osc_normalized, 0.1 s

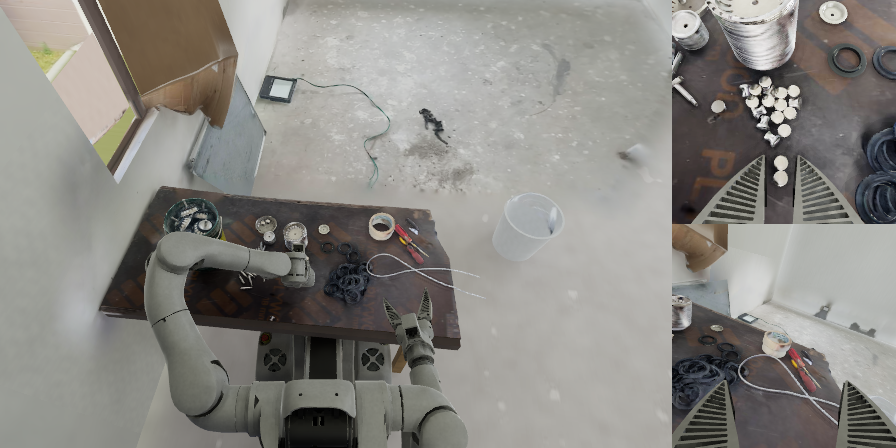R 368 -255 177, 93 2 -36, 13 -94 30, 119. L 499 79 22, 34 0 -94, 0 -100 0, 31. Camera -146 -13 1354, 55 -2 -83, -1 -100 2

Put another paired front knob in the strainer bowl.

[0.000, 0.000, 0.000, 0.000, 0.000, 0.000, -0.98, 0.002, 0.001, -0.005, 0.000, 0.000, 0.000, 0.46]
